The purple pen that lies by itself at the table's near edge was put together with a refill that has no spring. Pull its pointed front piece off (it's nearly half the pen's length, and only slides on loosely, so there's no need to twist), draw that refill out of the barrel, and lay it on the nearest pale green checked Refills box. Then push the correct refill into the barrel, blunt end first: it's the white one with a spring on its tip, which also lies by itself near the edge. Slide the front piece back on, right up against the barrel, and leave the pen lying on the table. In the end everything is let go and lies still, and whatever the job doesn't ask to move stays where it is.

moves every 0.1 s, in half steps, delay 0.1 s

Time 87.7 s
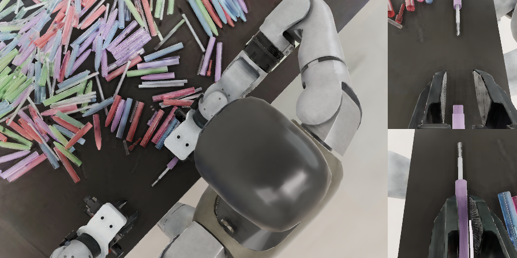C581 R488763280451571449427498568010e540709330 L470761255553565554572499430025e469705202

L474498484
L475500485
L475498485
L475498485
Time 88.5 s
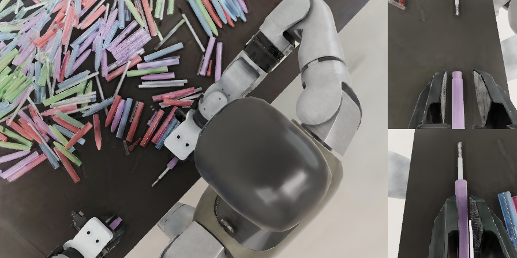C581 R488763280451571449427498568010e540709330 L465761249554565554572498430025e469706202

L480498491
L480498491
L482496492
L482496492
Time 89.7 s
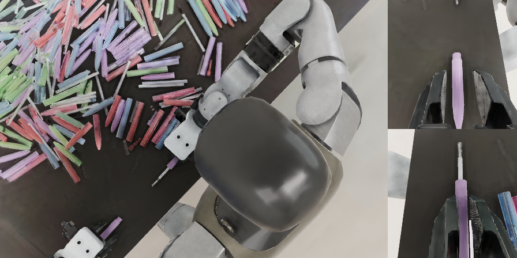C581 R488763280451571449427498568010e540709330 L461760246554565554571499430025e468708203

L486500491
L490500493
L489498494
L489496497
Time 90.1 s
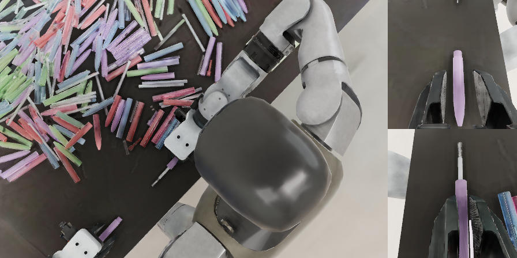C581 R488763280451571449427498568010e540709330 L461761245554565554572499430025e467707204

L487496495
L489498494
L490498495
L489498497
L490498495
L489498494
L489498494
L489498494
L487498495
L489498494
L489498497
L489498497
L490498495
L489498494
L489498494
L489498494
L489498494
L489498494
L489498494
L489498494
L489498494
L492500497
L496500498
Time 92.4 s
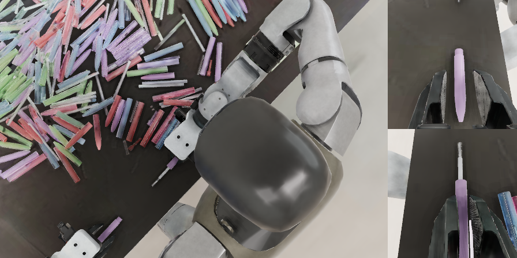C581 R488763280451571449427498568010e540709330 L460760245553565554572499431025e467707204

hold
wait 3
L497506500
L497514500
L499520501
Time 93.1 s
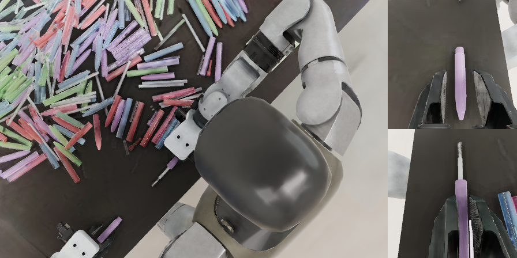C581 R488763280451571449427498568010e540709330 L459761245552565555573500432025e467707204

L503524497
L503516497
L503510497
L504504499499500499494
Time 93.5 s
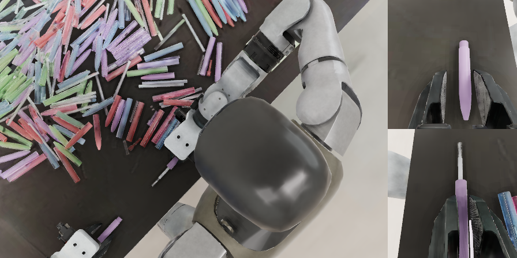C581 R488763280451571449427498568010e540709330 L459763245552565555573500432025e467710205

L503504500500500500494
L503502500501502499488
L503502500499502499489
L503502500500500500491
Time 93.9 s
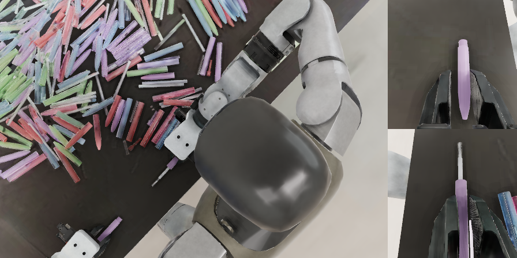C581 R488763280451571449427498568010e540709330 L459764245552565555573500432014e467710205

L503502500500500500494
L501502499499500499495
L501502499499502499495
R500498500 L508500509499502499504
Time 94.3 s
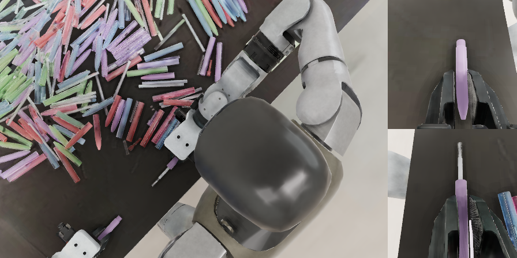C581 R488763280451571449427498568010e540709330 L459764245552565555573500432010e467710205

L518500519
L525500523
L526500522
L523500522
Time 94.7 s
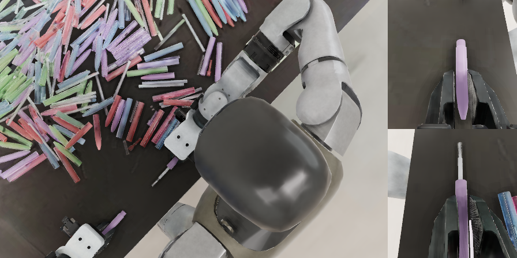C581 R488763280451571449427498568010e540709330 L462763248552565555573499431011e467708204

R500496500 L522498520
L518500516
L518502513
R499496501 L515502513
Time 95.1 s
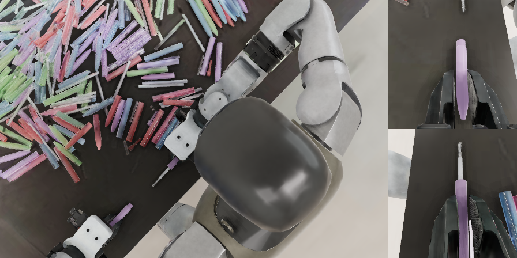C581 R488763280451571449427499568010e540709330 L465763252552565555573499431011e467706203

R499496501 L517502512
R499496501 L514502512
R497496500 L514502509
R497496500 L513504507
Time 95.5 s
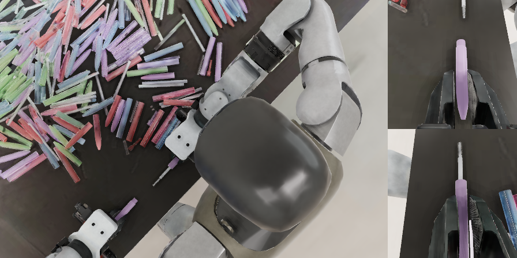C581 R489763281451571449427499568010e540709330 L467763254553565555573499431011e467706203

R497496500 L510502505
R496496498 L510502505
R497494500 L510502507
R497494500 L510502507
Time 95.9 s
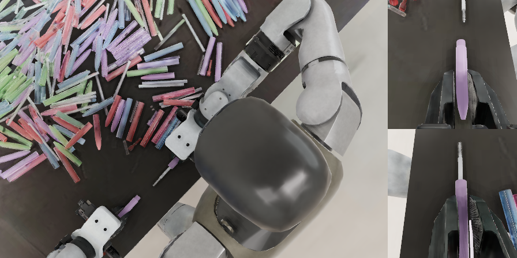C581 R489763281452571449427499568010e540708330 L468763255552565555573499432011e467706203

R496494498 L510502507
R494494500 L510502507
R494494500 L508502506
R494494500 L508502506
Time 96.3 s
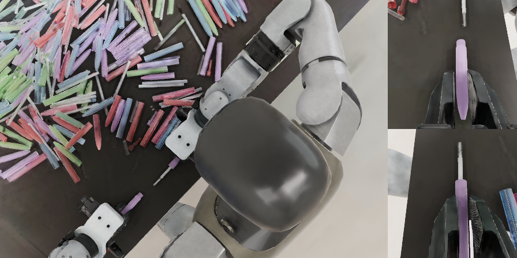C581 R489763281452572449427499568010e540708330 L470763256553565555573499432011e467706203

R494494500 L508502506
R494494500 L510502507
R494494500 L510502507
R496494498 L510500507
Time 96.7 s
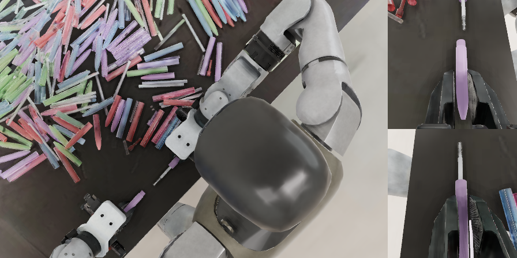C581 R489763281452572450427499568010e540708330 L471763257553565554573498432011e467706203

R496494498 L508500509
R497496497 L505500506
R497496497 L504502502
R497496497 L504502502
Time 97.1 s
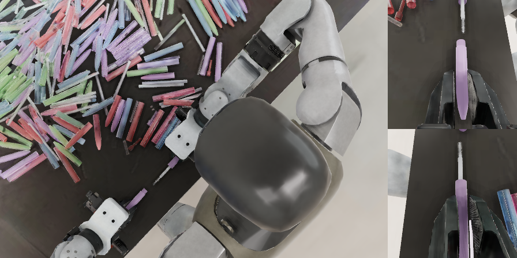C581 R489763281452572450427498568010e540708330 L471763258553565554573498432011e467706203

R497496497
hold
hold
hold
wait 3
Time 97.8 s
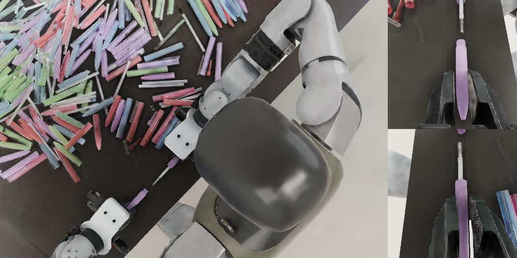C581 R488763281451571450427498568010e540708330 L472763258553566554572498431011e467706203

hold
L503500503
L504502504
L506502503
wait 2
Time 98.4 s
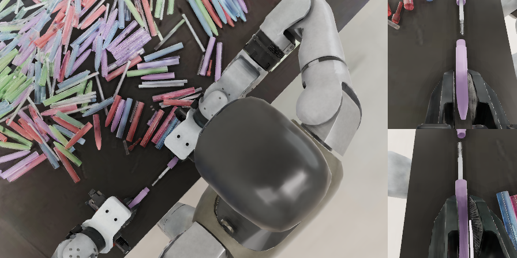C581 R488762281451571449427498568010e540708330 L472763259553565554572499431011e467706203

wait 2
L503502500
L504502502
L508500503
L507500504
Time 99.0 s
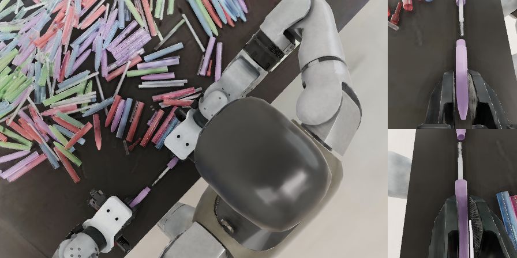C581 R488762281451571449427498568010e540708330 L473763259553566554572499431011e467706203

L507500504
L505500506
L507498507
L507498507
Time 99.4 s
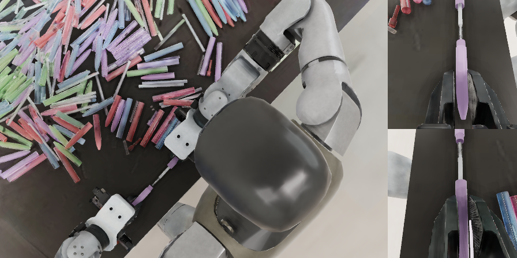C581 R488762281451571449427498568010e540708330 L474763260553566554572498431011e467706203

L507500507
L504500507
L505500509
L505498509
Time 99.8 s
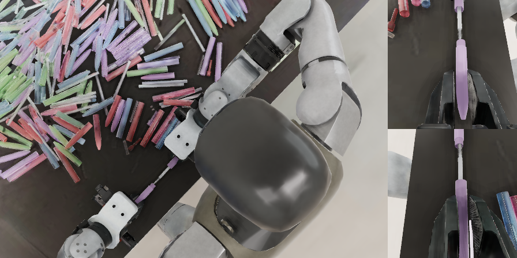C581 R488762281451571449427498568010e540708330 L475763261553566554572498431011e467706203

L505498509
L505498509
L505500509
L508500509
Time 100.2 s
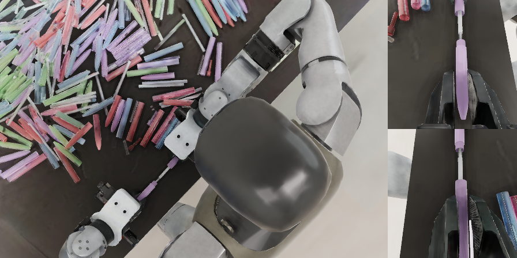C581 R488762281451571449427498568010e540708330 L476763262553566554572498431011e467706204

L508500509
L507498510
L505498509
L505498509
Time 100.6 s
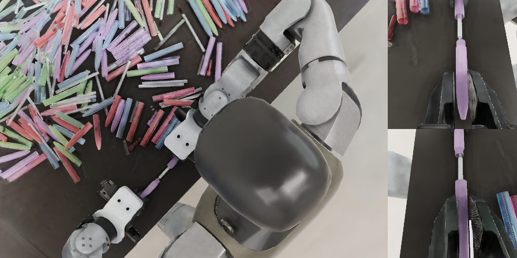C581 R488762281451571449427498568010e540708330 L477763263553566554573498431011e467707204

L508498509
R500500500 L500500500500500500500
L500500500
hold
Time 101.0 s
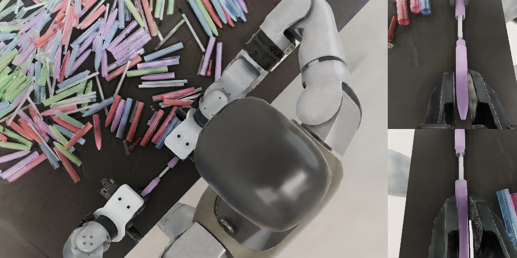C581 R489763281452572450427498568010e540708330 L477764263552566554573498431011e467707204

hold
hold
L496500496
L490500490
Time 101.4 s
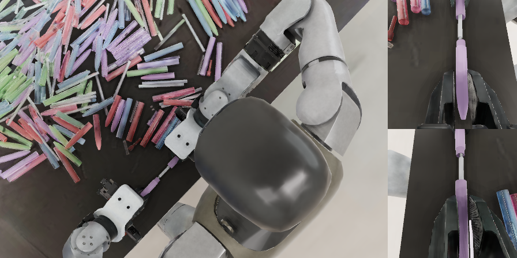C581 R488763281451571450427498568010e540708330 L477764263552566554573498431011e467707204

L488498487
R503504503 L485498487
R504506504 L485498487
R504504504 L489498491
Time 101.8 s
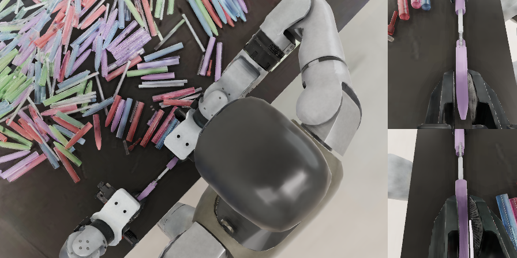C581 R488762280451570448427499568010e540708330 L475764261552566554573498431011e467706203

R503504506 L489498491
R503504506 L489498491
R503504506 L488498490
R503504506 L489498491
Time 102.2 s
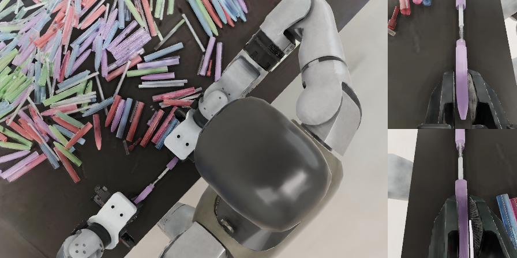C581 R488762280451570448427499568010e540708330 L474764260553566554573498431011e467706203

R503504506 L487498493501500501500
R501504504 L487498493
R503504503 L489498491
L490498493
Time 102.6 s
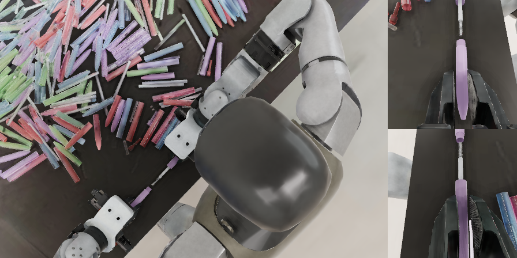C581 R488762281451571449427499568010e540708330 L473764259552566554572499431011e467706203

R500500500 L490498493
L492498494
L493498496
L494498497
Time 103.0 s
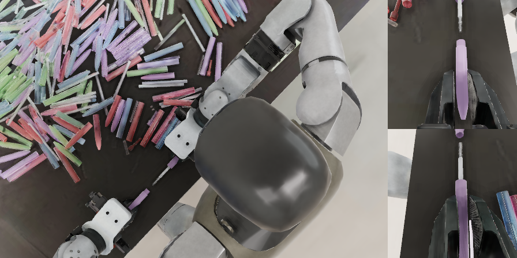C581 R488762281451571449427499568010e540708330 L472764258553566554572499431011e467706203

L496498501
L500498503
L503498506
L504498507
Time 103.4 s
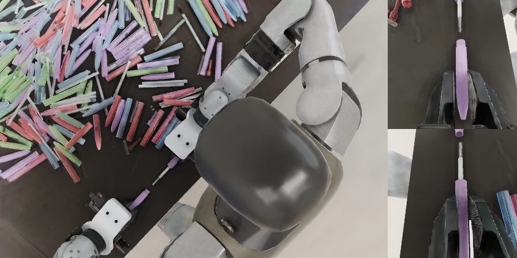C581 R488762281451571449427499568010e540708330 L473763258553566554572499431011e467706203

hold
hold
hold
hold
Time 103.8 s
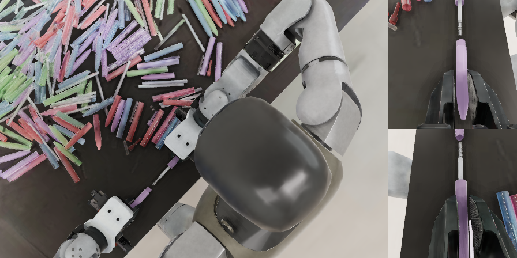C581 R488762281451571449427499568010e540708330 L473763259553566554573498431011e467706203

hold
L500498503
L501498504
L504498507
L504498507
L505500506
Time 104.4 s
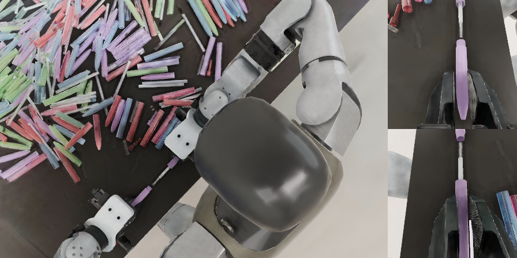C581 R488762281451571449427499568010e540708330 L474763260552566554573499431011e467706203

L505500506
L505500506
L507500507
L507500507
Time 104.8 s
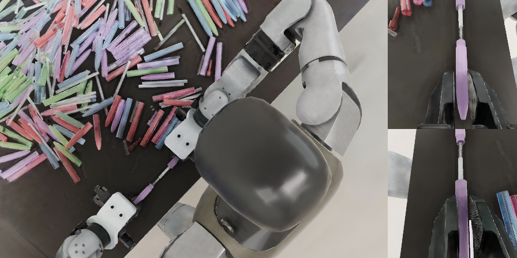C581 R488762281451571449427499568010e540708330 L474763260552566554572499431011e467706203

L507500507
L507500507
L507500507
L508500509
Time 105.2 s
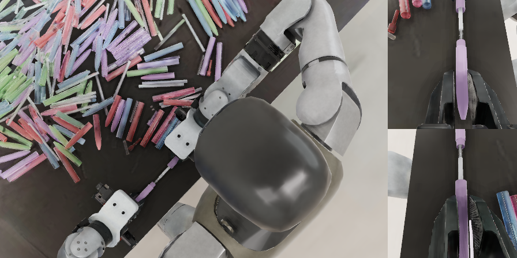C581 R488762281451571449427499568010e540708330 L475763261552566553572499431011e467706203

L508500509
L510500510
L508498509
L508498509
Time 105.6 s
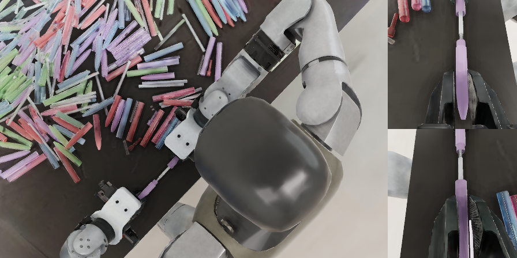C581 R488762281451571449427499568010e540708330 L477763263552566554572499431011e467706204

L508500509
L508500509
L508500509
L508500509
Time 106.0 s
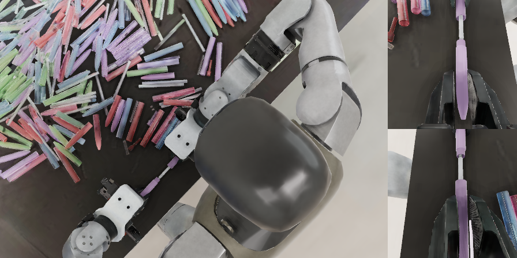C581 R488762281451571449427499568010e540708330 L477763264552566553572499431011e467707204

L510500510
L510498510
L508498509
L508498509
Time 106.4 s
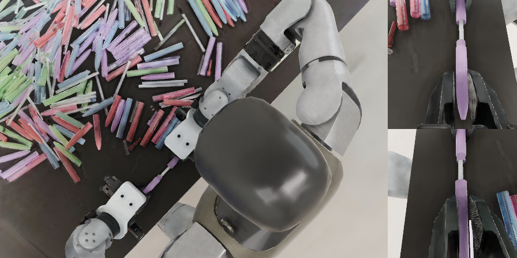C581 R488762281451571449427499568010e540708330 L478763265552567553572498431011e467707204

L508500509
L511500509
L511500509
L510500507
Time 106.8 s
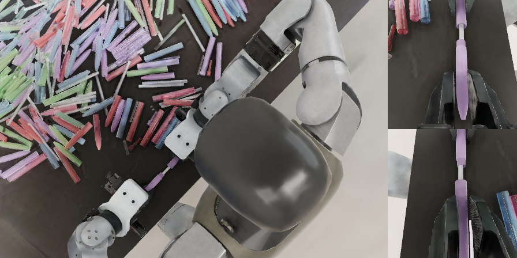C581 R488762281451571449427499568010e540708330 L479763266552567553573498431011e467708204

R500502500 L508500509
R500504500 L508500509
R500506500 L508500509
R501508501 L508502509
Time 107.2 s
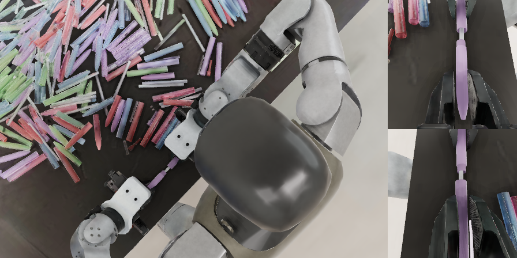C581 R488762280451571449427499568010e540708330 L480763267552567553573498431011e467708205

R500508503 L508500509
R501506501 L507500504
R501504501 L506500503
L504500502
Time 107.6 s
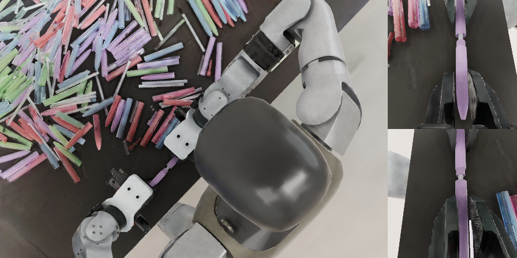C581 R488763281451571449427498568010e540708330 L481764268552566554573499431011e467709205

L504500502
L504500502
L504500502
L504500502
L504500502
hold
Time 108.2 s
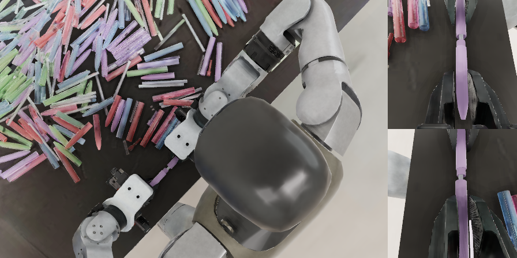C581 R488763281451571449427499568010e540709330 L481764268552566554572499431011e467709205

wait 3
L503500503
L503500506
L503500506
L503500506
L505500506
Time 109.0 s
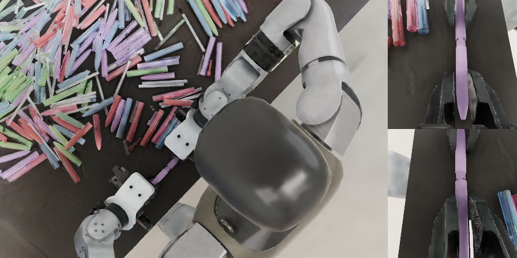C581 R488763281451571449427499568010e540709330 L482764269553566554572498431011e467710205

L507500507
L505500506
hold
hold
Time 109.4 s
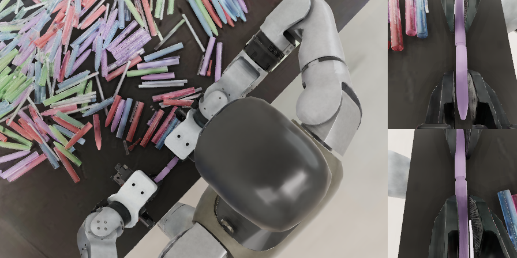C581 R488763281451571449427499568010e540709330 L483764270553566554572498431011e467710206

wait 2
L500500503
L503500503
L504500504
L504500504
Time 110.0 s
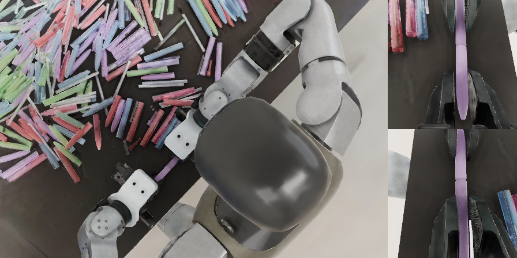C581 R488763281451571449427499568010e540709330 L484764270553566554573498431011e467710206

L504500504
L504500504
L500500500
hold
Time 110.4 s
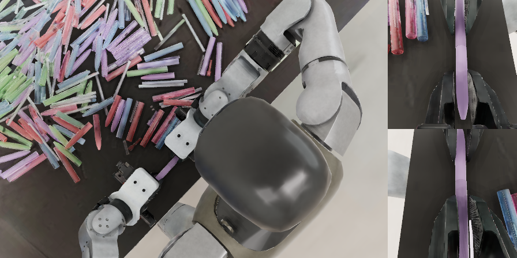C581 R488763281451571449427499568010e541708330 L484764271552566553572498431011e467711206

hold
hold
R500500497500500500514 L500500500500500500514
R500500497500500500514 L500500500500500500514
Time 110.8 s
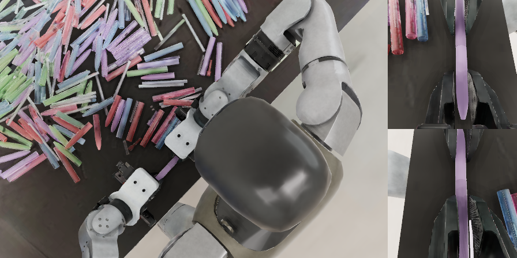C581 R488763281451571449427499568014e541709330 L484764271552566554572499431015e467711206

R500500500499500499509 L500500500500500500509
hold
hold
hold
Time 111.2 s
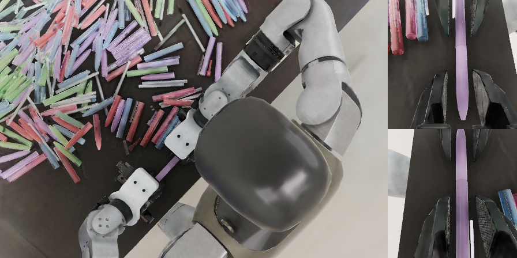C581 R488764281452571449427499568023e541708330 L484764271552566554572499431023e467710206

hold
R518462522501500501513 L481466480500500500513
R537428542501502501513 L462430459500500500513
R533438526499500501506 L470436471501500499506
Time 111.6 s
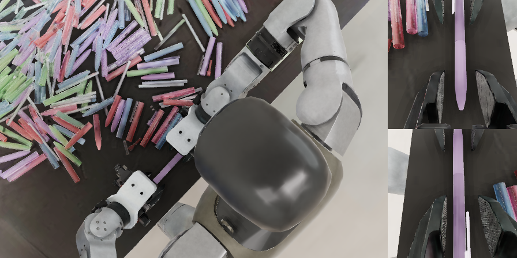C581 R491759287450572452428497570035e543705331 L480760265551569551573497431035e466707205

R516468496494496500500 L487458501507500499500
R502488487496496501500 L498482513507500499500
R499494496 L498494504
R499496496 L497496503
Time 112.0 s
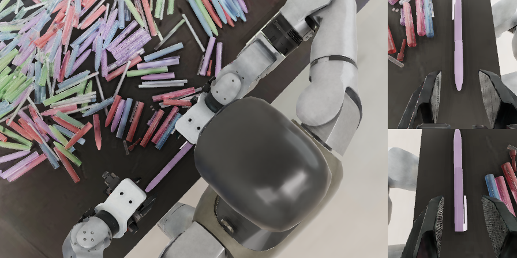C581 R493755286451571450427499569035e547700333 L479755265552567553573499431036e465700203

R499496499 L497496503
R499496499 L499496501
L499496501
L497496503
L497498500
L497498500
L496498501
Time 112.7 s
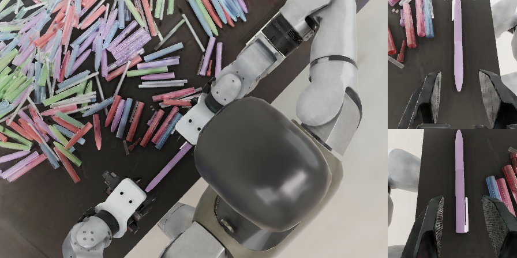C581 R493755286451571449427499568035e547700333 L479755265552566553572499431036e465700203

L496498501
L496498501
L497498503
L497498503
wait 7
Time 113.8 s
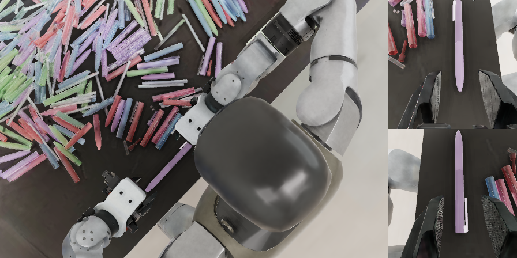C581 R493755286451571449427499569035e547700333 L479755266552566554572499431036e465700203

hold
hold
hold
hold
